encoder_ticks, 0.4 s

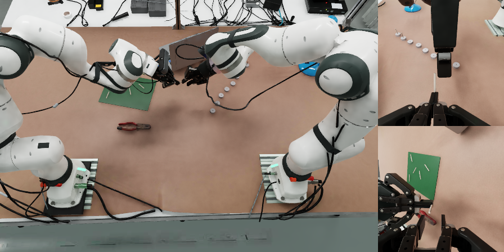R joints 13 12 32 -129 74 152 -23, 405 -44 190, -2 70 -71, 0 -71 -70, 32. L joints 8 32 -57 -125 -48 169 98, 421 4 164, -3 -72 -69, -100 3 1, 2. Camera -222 -25 1076, 40 -3 -91, -3 -100 2
2200,2189,2409,578,2894,3780,1785,32,2141,2408,1405,627,1498,3970,3162,2

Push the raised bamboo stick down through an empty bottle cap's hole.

2207,2216,2412,595,2915,3808,1770,32,2110,2399,1427,630,1502,3977,3136,0
